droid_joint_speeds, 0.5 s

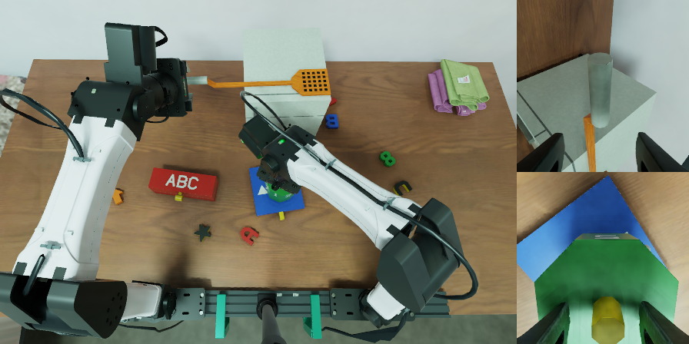R joints 42 108 85 -63 11 66, 297 -36 121, 17 -10 -98, -43 -90 2, 42. L joints -8 93 92 -45 7 -97, 443 180 300, 68 -20 -70, 72 3 69, 45. Camera 67 33 794, 34 -1 -94, 0 -100 1

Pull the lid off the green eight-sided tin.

[0.00, 0.00, 0.00, 0.00, 0.00, 0.00, 0.54, 0.00, 0.00, 0.01, -0.01, 0.00, 0.00, 0.50]
